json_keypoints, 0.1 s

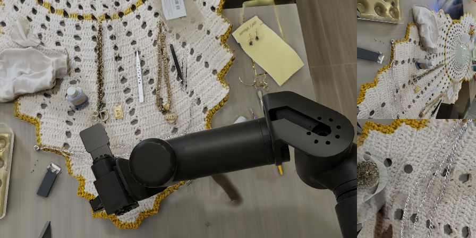R 283 128 38, 1 0 -100, 36 -93 0, 107. L 254 322 129, 77 -23 -59, -27 -96 2, 107. Camera 207 23 909, 26 -3 -97, -10 -99 0
{"right": {"points": [281.9, 128.2, 157.6, 260.1, 187.3, 37.4, 305.1, 69.0, 37.7]}, "left": {"points": [160.8, 349.7, 199.8, 236.4, 260.9, 130.4, 270.9, 382.7, 127.6]}}

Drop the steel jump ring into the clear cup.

{"right": {"points": [281.1, 128.6, 169.5, 259.3, 187.8, 49.4, 304.4, 69.5, 49.5]}}
